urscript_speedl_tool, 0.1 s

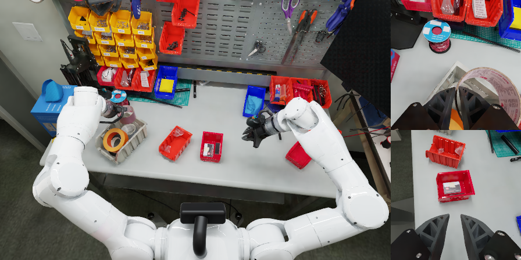R 217 855 533, -47 85 23, 33 -8 94, 15. L -359 889 681, 3 86 51, 100 -5 3, 5. Camera 1089, 1 84 55, 100 -1 0

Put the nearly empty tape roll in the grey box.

speedl(in_tool([0.000, 0.000, 0.000, 0.00, 0.00, 0.00]), a=5) # right
rq_move(203) # right
speedl(in_tool([-0.063, -0.003, 0.104, -0.07, 0.03, -0.11]), a=5) # left
rq_move(255) # left
